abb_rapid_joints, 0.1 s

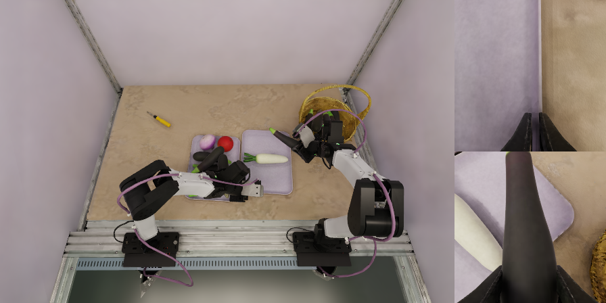R joints -2 81 45 -19 -26 -41, 347 -247 104, 54 41 -74, 69 -71 12, 36. L joints -59 103 48 2 10 38, 193 -58 21, 16 -59 -79, -96 7 -25, 9. Camera -158 18 954, 49 1 -87, 0 -100 -1
T_ROB_R: MoveAbsJ [-2.4,81.2,45.1,-18.5,-25.6,-41.3], vmax, fine, tool0;
T_ROB_R: g_MoveTo 36.0;
T_ROB_L: MoveAbsJ [-58.8,102.6,47.5,2.0,10.1,37.5], vmax, fine, tool0;
T_ROB_L: g_MoveTo 8.9;

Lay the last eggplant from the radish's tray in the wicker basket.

T_ROB_R: MoveAbsJ [-10.1,68.2,39.5,-18.5,-19.3,-23.0], vmax, fine, tool0;
T_ROB_R: g_MoveTo 0.0;
T_ROB_L: MoveAbsJ [-59.2,103.0,47.5,1.1,9.7,37.3], vmax, fine, tool0;
T_ROB_L: g_MoveTo 3.5;
